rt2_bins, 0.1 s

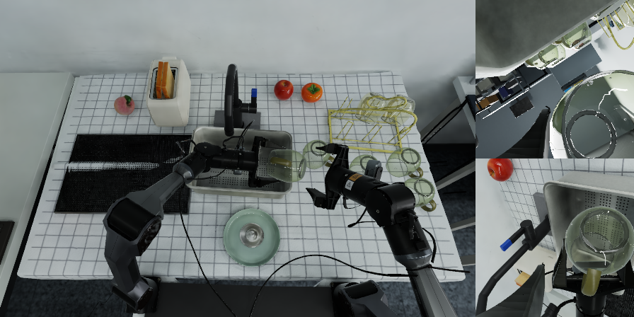R 283 -177 291, 58 36 -73, -81 16 -56, 99. L 342 -92 194, 5 -95 -30, 84 -12 52, 87. Camera 9 -1 937, 42 3 -91, 3 -100 -2

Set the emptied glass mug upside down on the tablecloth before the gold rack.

0 128 128 128 128 128 128 0 128 128 128 127 128 127 137
